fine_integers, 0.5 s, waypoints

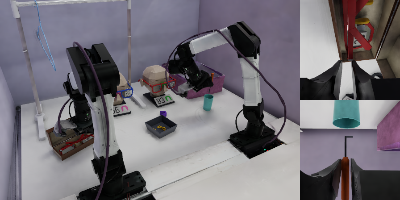R 283 -287 144, 0 -58 -82, 100 0 -1, 13. L 292 296 47, 12 2 -99, 93 34 12, 17. Camera -466 417 610, 78 -39 -49, -45 -89 1
28255,-28727,14388,18656,18751,-6007,1263,29200,29551,4718,17535,25021,1341,1658

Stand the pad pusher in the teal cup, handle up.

28032,-28816,10693,18693,18765,-6092,0,29531,31876,10511,17679,25146,1066,2636
